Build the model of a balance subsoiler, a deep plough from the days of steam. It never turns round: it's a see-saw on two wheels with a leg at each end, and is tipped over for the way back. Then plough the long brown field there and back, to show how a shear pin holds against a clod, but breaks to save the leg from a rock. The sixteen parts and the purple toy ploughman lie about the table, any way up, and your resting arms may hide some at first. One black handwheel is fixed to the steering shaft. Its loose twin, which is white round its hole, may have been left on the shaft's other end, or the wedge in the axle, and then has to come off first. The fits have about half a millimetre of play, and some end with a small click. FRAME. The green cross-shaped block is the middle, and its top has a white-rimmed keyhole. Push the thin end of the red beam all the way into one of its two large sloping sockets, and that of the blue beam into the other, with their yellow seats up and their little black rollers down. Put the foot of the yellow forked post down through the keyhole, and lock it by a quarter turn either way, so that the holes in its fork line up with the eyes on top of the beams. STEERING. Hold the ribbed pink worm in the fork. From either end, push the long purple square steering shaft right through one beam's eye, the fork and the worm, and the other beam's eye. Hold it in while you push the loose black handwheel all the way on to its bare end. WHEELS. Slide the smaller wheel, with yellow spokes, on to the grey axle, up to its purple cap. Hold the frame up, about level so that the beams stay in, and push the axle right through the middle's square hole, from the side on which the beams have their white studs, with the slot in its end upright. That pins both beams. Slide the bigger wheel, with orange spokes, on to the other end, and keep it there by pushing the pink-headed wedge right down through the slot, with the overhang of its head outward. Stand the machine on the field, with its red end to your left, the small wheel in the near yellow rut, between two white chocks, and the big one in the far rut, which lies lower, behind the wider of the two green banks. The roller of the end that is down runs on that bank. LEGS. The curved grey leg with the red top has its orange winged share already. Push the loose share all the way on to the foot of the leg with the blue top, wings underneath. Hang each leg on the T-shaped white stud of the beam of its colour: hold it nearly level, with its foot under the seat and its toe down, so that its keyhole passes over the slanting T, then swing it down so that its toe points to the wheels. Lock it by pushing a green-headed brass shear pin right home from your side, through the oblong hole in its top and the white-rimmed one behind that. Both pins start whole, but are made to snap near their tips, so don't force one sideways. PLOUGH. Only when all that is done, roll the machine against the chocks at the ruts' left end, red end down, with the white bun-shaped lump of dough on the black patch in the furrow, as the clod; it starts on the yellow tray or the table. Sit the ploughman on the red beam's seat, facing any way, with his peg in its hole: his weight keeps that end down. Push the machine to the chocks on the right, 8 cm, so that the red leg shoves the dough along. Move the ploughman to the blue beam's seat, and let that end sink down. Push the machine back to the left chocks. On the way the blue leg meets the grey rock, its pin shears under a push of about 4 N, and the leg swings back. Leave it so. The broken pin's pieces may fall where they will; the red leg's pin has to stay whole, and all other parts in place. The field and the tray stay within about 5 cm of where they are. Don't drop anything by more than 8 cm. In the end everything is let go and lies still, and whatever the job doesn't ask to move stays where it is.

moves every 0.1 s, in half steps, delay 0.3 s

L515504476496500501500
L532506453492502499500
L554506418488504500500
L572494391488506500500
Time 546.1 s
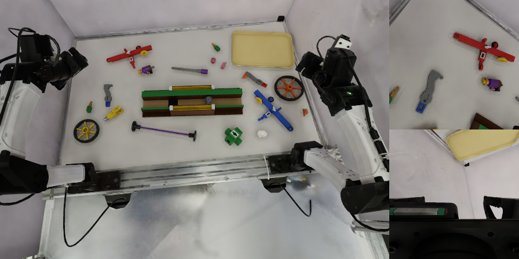C569 R604656372523548585408483534094 L393657370495575565580463548094

L580478374490506497500
L581470366492506497500
L578482360486504498500
L574494359482502498500
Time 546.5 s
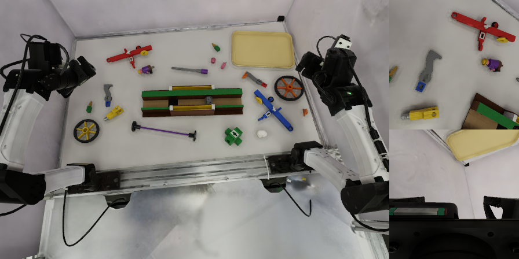C569 R604656372523548585408483534094 L405657357501579561582465544094

L562506373478498501500
L550510390480494501500
L527500418486490502500
L514492436492488501500
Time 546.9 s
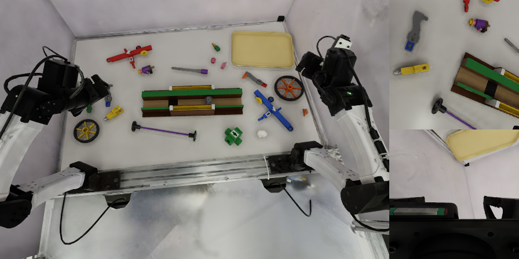C569 R604656372523548585408483534094 L420655339508582556586465538094

L495484464500486502500
L488482483502486502500
L483482496504488501500
L486480502506490501500
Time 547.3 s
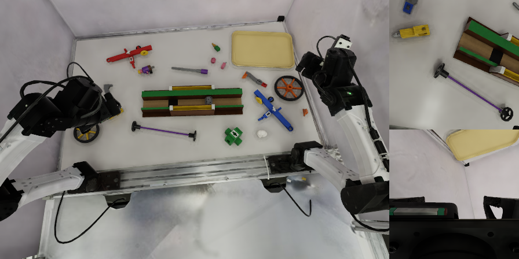C569 R604656372523548585408483534094 L428658325509588547587470538094

L488482504506494501500
L490482503506494501500
L492484503506496501500
L494490501
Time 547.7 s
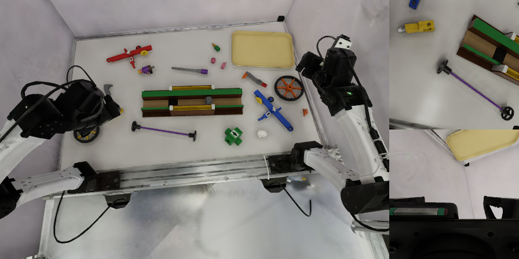C569 R604656372523548585408483534094 L427658324507588547586471542094

L496496499
L498500498
hold
hold
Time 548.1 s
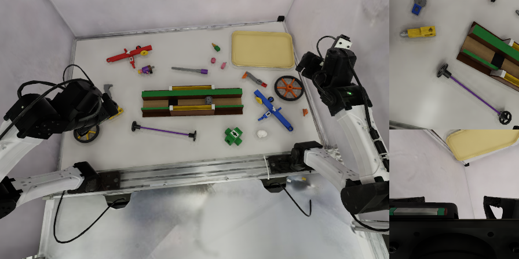C569 R604656372523548585408483534094 L426656324506587549585470543094

hold
hold
L525500519495520505500
L545496538491540509500
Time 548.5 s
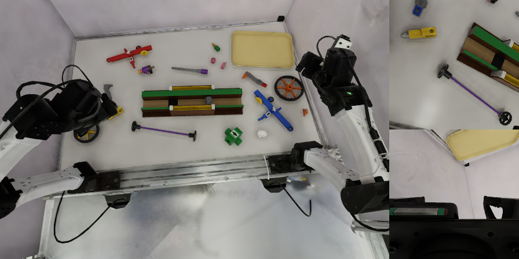C569 R604656372523548585408483534094 L426656324505587550585470543094

L576490569490574515500
L597484592490600517500
L610486614496624517500
L616486626504642514500
L607486633517650506500
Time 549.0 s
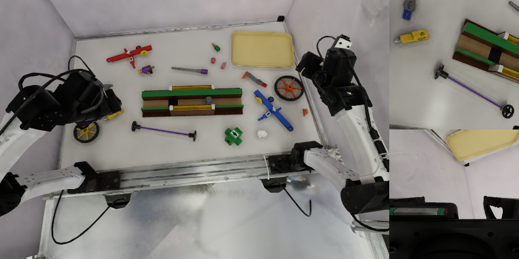C569 R604656372523548585408483534094 L431654329508589546593476529094

L601488640527656502500
L588500648538656499500
L579506655546656494500
L560504635551644491500
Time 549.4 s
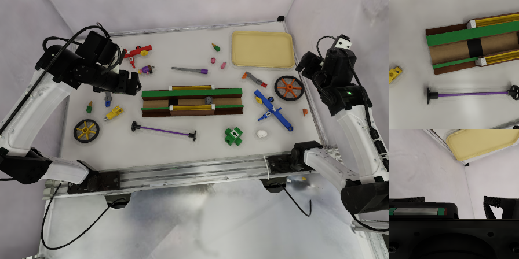C569 R604656372523548585408483534094 L444654349522591534596486475094

L550498616555630491500
L539494584551606487500
L533490564545588486500
L526490541530560486500
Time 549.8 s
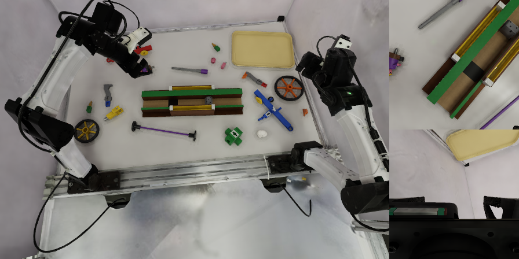C569 R604656372523548585408483534094 L452657372540588526561496421094

L520492526520540487500
L516492512510524487500
L513490508506516487500
L511490509504510487500
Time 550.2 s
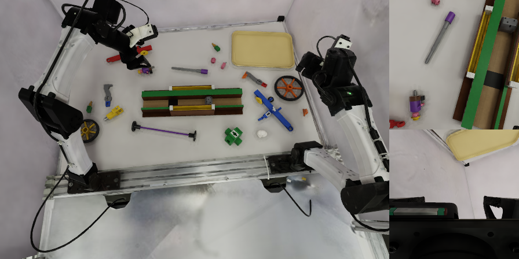C569 R604656372523548585408483534094 L455657381550583524528510405094

L511492509502508488500
L509494509502506488500
L507496507501504490500
L506498503499502494500
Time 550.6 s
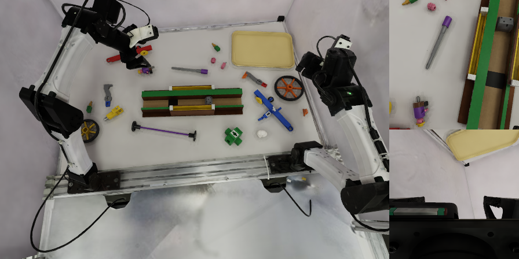C569 R604656372523548585408483534094 L456657382553582523522513403094

L504502499
L502504500
hold
hold
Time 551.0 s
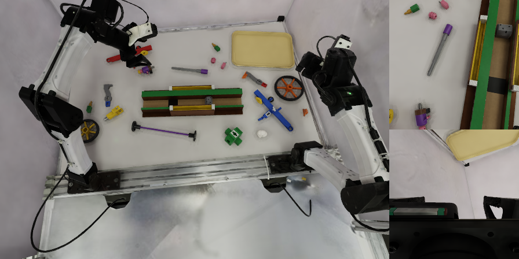C569 R604656372523548585408483534094 L457656383557579522521513403094

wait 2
L527500490498490498500
L554502483497482494500
L598496479498466482500
L636482474501456474500
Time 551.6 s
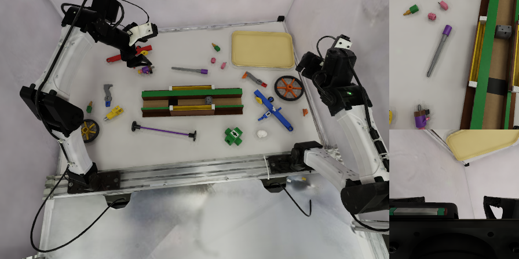C569 R604656372523548585408483534094 L457656383557579522521512403094

L659462483507444463500
L667448500512434456500
L667432510513426450500
L666416516515422444500
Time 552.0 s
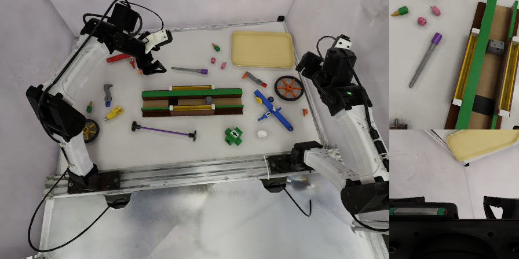C569 R604656372523548585408483534094 L472661378559578523530505405094

L647416525513426446500
L628432533509432450500
L592452538507442459500
L565466532506450467500
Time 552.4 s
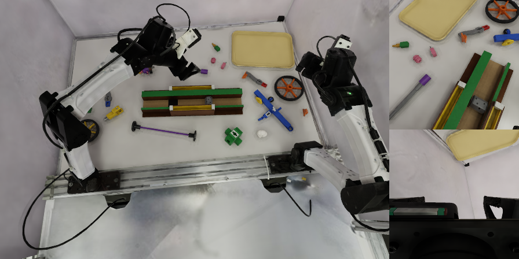C569 R604656372523548585408483534094 L500655374564565541553501415094

L529470524505462477500
L513466520508472483500
L504466518508482487500
L500470516509486491500
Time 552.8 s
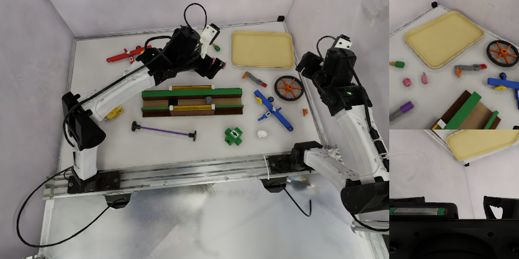C569 R604656372523548585408483534094 L516652375564554555569491428094

L500474512507488493500
L500476512507490493500
L501480508507492495500
L503490504505494495500
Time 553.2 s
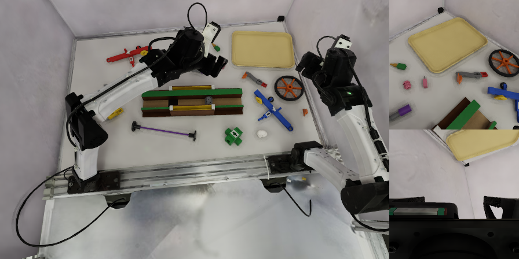C569 R604656372523548585408483534094 L517650376562552558573489432094

L502494500
hold
L497504496
L496508497
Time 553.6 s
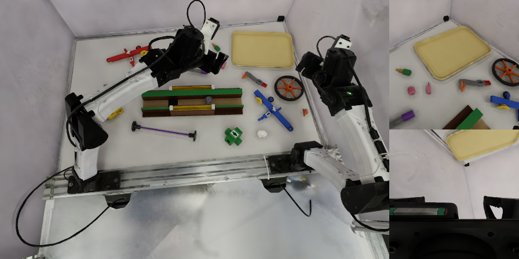C569 R604656372523548585408483534094 L517647378561548563575489435094

L497508496
L496508497
L497502496
L497502496
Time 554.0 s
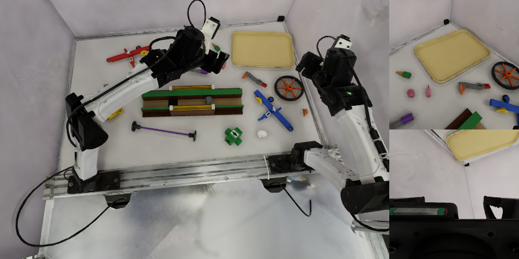C569 R604656372523548585408483534094 L518647378561547564576489435094

L498496498
L498496498
L498494498
L498494498
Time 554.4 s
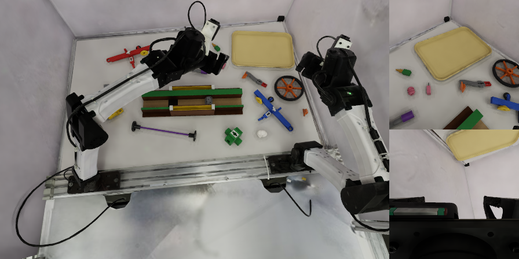C569 R604656372523548585408483534094 L517648378561548563576489436094

L498494498
L498494498
L498494498
L498494498
L498494498
L499490474492498497500
L499486450483496494500
L508484408468492490500
L518484377457488484500
L523492356445482481500
L523496352439478480500
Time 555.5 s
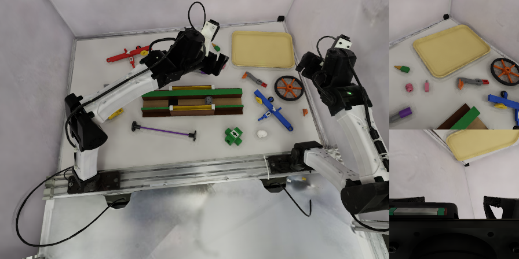C569 R604656372523548585408483534094 L517648375561550562576486436094

L521506372441476482500
L522508392445474481500
L514504421458476485500
L506498441466478488500
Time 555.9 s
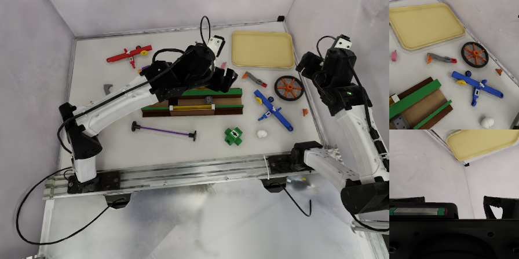C569 R604656372523548585408483534094 L523646352564558551575465444094

L500492468479482493500
L496492488487486496500
L496492501496490499500
L497492504498492500500
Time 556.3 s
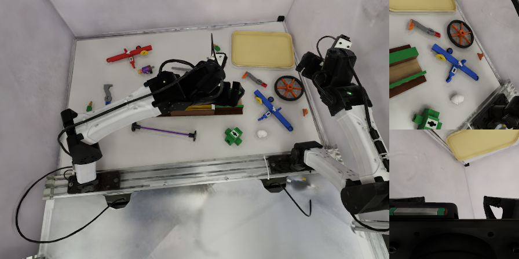C569 R604656372523548585408483534094 L527647338565563543576450459094

L497494504
L499494504
L501500504
L502508502
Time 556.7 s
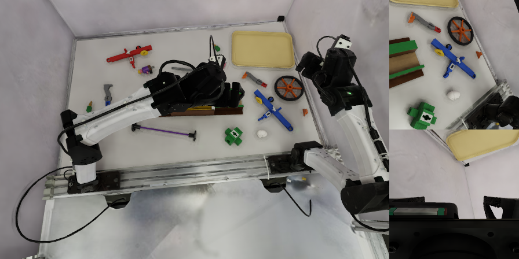C569 R604656372523548585408483534094 L526646337564564543577447464094

L504512501
L504514499
L506516499
L506516501
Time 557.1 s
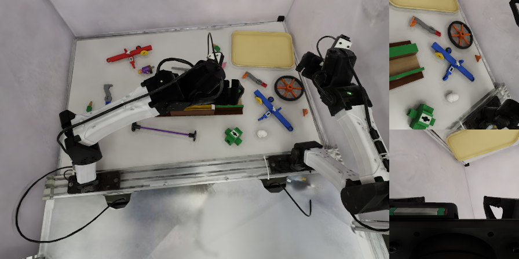C569 R604656372523548585408483534094 L525644338563563544577447465094

L506516501
L504512501
L502504500
hold
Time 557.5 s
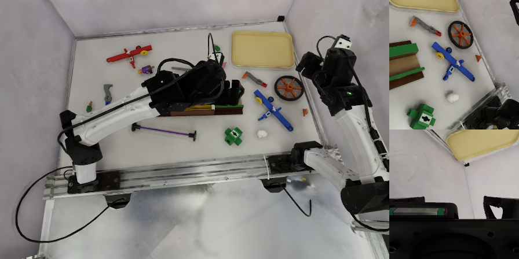C569 R604656372523548585408483534094 L526645337563564544578447465094

hold
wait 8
R473506508487486496488 L481526509499506506488
R448512517473472492488 L462556517496512517488
R416544521456454488469 L426590518494518527468
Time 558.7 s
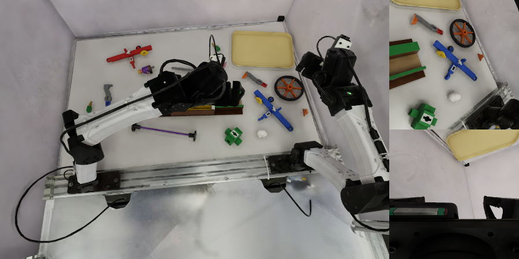C569 R604656372523548585408483534094 L526647338562565544578448466094

R390570523448442485477 L397596518494524531475
R379604504441434482460 L373592517494526531460
R375620486437430480474 L370580511496532527473
R382624463437428482460 L369586503494534529460
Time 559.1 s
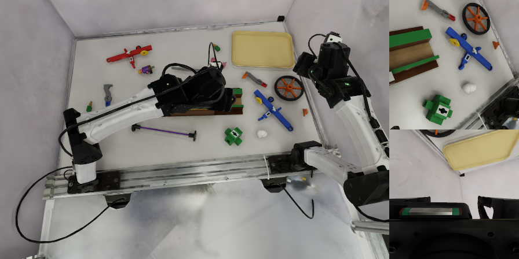C569 R598660375515559580404490526068 L521660338556574538582456464067

R386628449435428482473 L367602498491536536473
R396630431435428484472 L371610501491536536475
R400630419435428484488 L373610503492538533490
R412626417442432488500 L365620504491536538500
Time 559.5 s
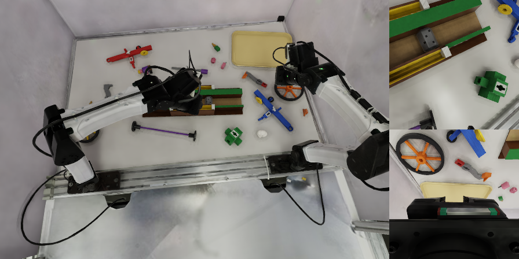C569 R580681373499582557400503495020 L499676340544585528586470458018

R422624418448436491500 L360624507493536541500
R446614431461450493500 L366618506493536539500
R462604445471464496500 L367616504491536538500
R478570473488480500500 L397592502494530529500
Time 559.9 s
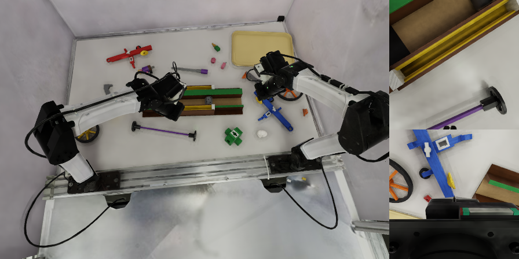C569 R566701363493596526408503462000 L479695340527595517584485448000

R485544496498490502500 L423576500495526523500
R489518506503494504500 L455566498498518514500
R489508506503496504500 L473562498499512510500
R494506499 L477550497497506506500
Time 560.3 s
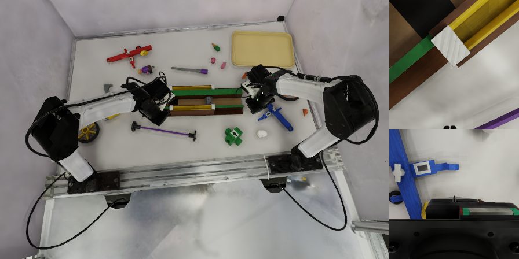C569 R563717356494599510414500448000 L461710341513599510578496437000

R497506494 L479536497497504506500
R499506490 L481524496
R498506488496496499500 L481520494
R501506490496496499500 L479520493495500505500
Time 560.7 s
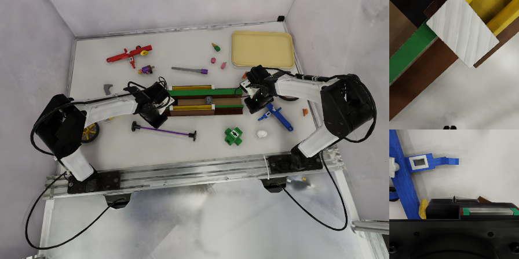C569 R561718358492599513415500448000 L459716341511599510574499432000

R499504490 L477520491495500505500
R499502492 L479518491495498505500
R499500494 L485514494497498504500
R499500494 L496506499
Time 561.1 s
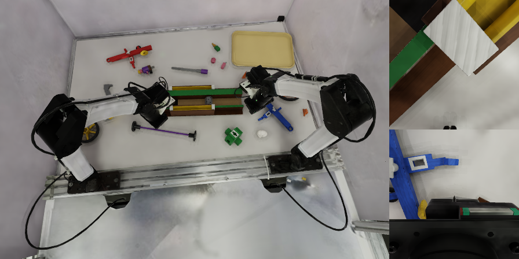C569 R561718357492599512415500448000 L459716341511599511573499432000

R499500496
hold
hold
L506502497498500498506
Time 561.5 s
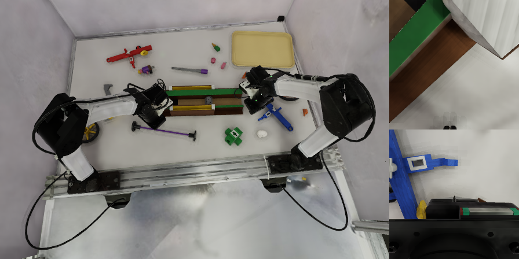C569 R561718357492599512415499447000 L457718340509599509574499432000

L509504493
L509506493
L509508495
L507510495
L505512495
L505514493
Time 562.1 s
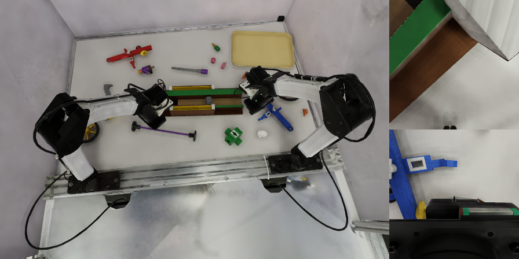C569 R561718357492599511416499446000 L456719340509599508574499432000

L505514495
L507514495
L505514495
L500500500500500500500
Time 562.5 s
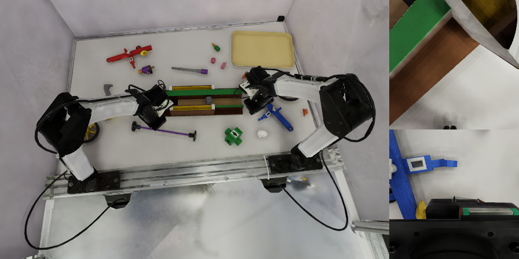C569 R561718357492599511416499446000 L456721340508599508574499432000

hold
L500498498
L503496496
L503494496
L503492496
L501490496
L501490496
L501490494
R500502502500500500506 L503490494
R502506502 L501490494
R502510502 L501490496
R502512502 L501490496
R502514502 L501490496
R500516502 L501490496
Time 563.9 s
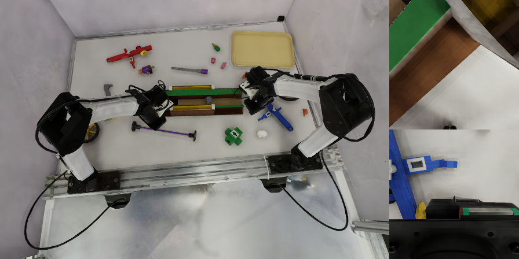C569 R561719356493599511416499446000 L456721340508599508574499432000

R502518502 L502490498
R502518502 L502490500
R502518502 L504490501
R502516502 L505490505
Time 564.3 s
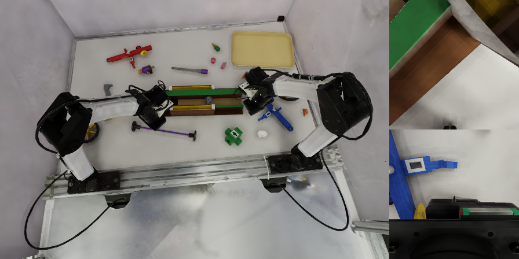C569 R561721356493599510416499446000 L456721340508599508574499432000

R500500500500500500500 L507492505
L505496505
R500498500 L504498503
R500496500 L504498503
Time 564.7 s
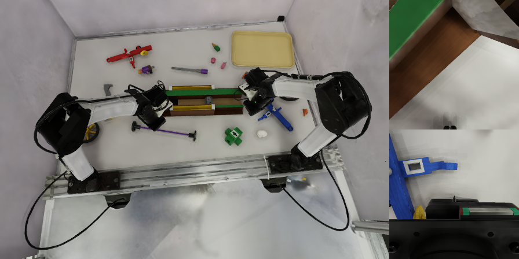C569 R561721356493599510416499446000 L456720339508599508574499432000

R500494500 L504498503
R500494500 L504498503
R500494502 L512464500502502498500
R500494502 L520430497503506496500
R500494502 L516418486499526506514
R500494502 L506424473494546517509
R500494502 L492448455487578538520
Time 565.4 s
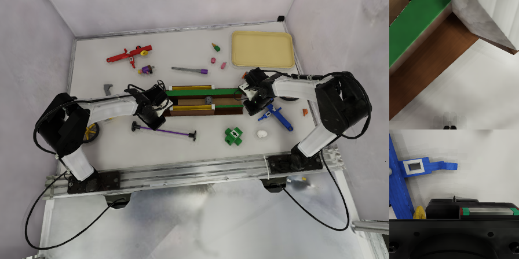C569 R561721356493599510416499446000 L456718340508599508573499432000

R500494502 L478470440481604553511
R500494502 L471478437478620563523
R500496502 L465488438477626568514
R498496502 L453512448477612566513
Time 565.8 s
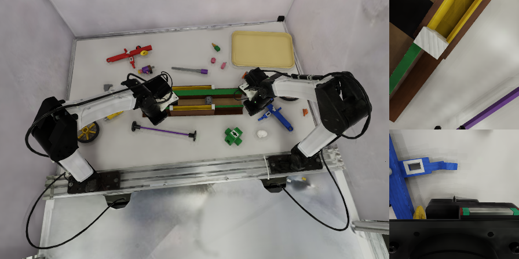C569 R561721356493599510416499446000 L462702339507599509553504415022

R499496504 L442530459478596559500
R497496504 L442550473482564545500
R497496506 L450560485486540532500
R497496506 L460554487489522524500
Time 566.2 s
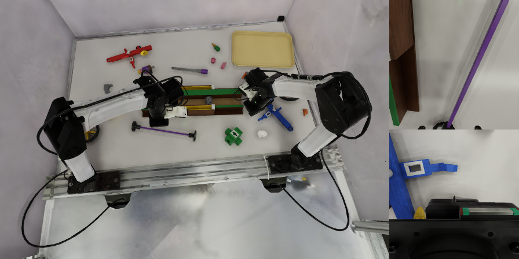C569 R562721356493599509416499446000 L462698334490599506506507400038

R497498504 L470546490490514517500
R499498504 L479534495494508513500
L481532494494506513500
L481532492494504513500
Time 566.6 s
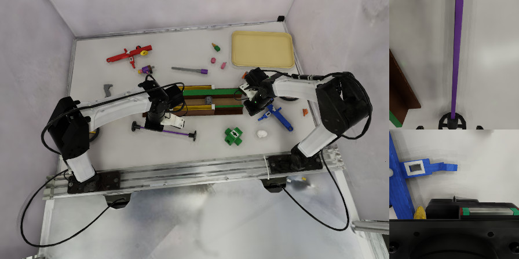C569 R561721356493599509416499446000 L457702332479598505486503401039

L481532490492504513500
L481530490493502511500
L487518494495502509500
L494506497
